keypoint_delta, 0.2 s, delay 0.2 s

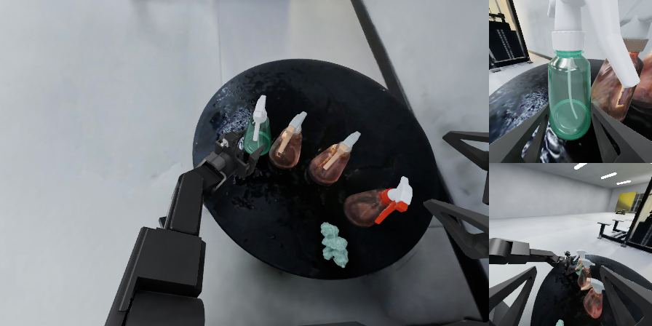R 244 238 101, -85 7 52, 52 0 85, 99. L 35 521 302, 66 12 74, 74 -1 -67, 64. Camera 573, 2 91 41, 100 -3 0

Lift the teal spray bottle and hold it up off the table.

R500500500 L498501499489502510516501488
